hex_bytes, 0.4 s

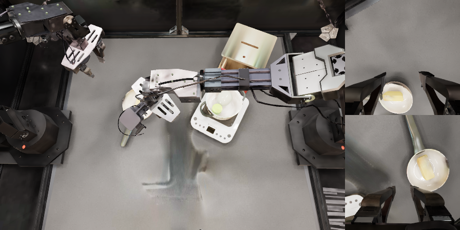R -68 676 275, -10 99 11, -74 -15 65, 27. L -256 626 394, 1 100 0, 43 0 91, 51. Camera 766, -2 94 35, 100 3 0

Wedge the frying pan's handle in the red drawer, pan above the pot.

84B85888980080080073880080080080080080001E
